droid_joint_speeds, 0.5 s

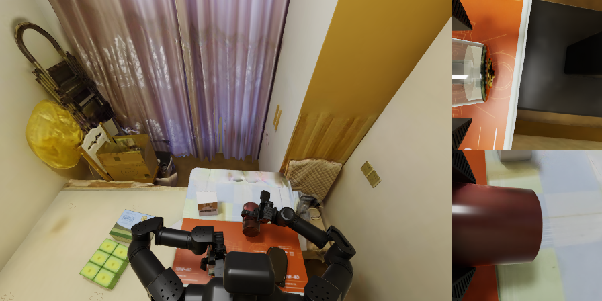R joints -58 -47 67 -108 -145 21 -66, 457 -72 101, 23 31 -92, -12 -93 -34, 108. L joints -78 53 -100 -144 -13 11 -86, 174 113 87, -17 0 -99, -13 99 2, 108. Camera -58 56 1237, 70 4 -72, 6 -100 0

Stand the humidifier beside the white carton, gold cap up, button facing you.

[0.13, 0.01, -0.23, 0.21, -0.37, -0.12, 0.03, 0.37, 0.00, 0.00, 0.00, 0.00, 0.00, 0.00, 0.00, 0.00]
